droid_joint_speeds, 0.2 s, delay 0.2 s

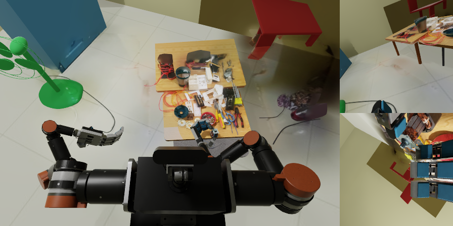R joints 158 -95 -42 98 2 -87 -160, 410 -240 91, 42 -90 14, -90 -43 -3, 20, tips -99 -64 137, -98 -109 134, -62 -109 119, -38 -126 117. L joints -94 -51 -124 91 -102 -129 -28, 394 491 160, 94 3 -35, 3 -100 -1, 145, tips -104 35 147, -157 205 127, -127 222 126, -95 235 127. Camera -127 14 1303, 49 3 -87, 1 -100 -2

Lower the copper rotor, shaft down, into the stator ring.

[-0.02, -0.02, -0.01, -0.04, 0.00, 0.02, 0.01, 0.86, 0.000, 0.000, 0.000, 0.000, 0.000, 0.000, 0.000, 0.000, 0.000, 0.000, 0.000, 0.000, 0.00, 0.00, 0.00, 0.00, 0.00, 0.00, 0.00, 0.00, 0.000, 0.000, 0.000, 0.000, 0.000, 0.000, 0.000, 0.000, 0.000, 0.000, 0.000, 0.000]
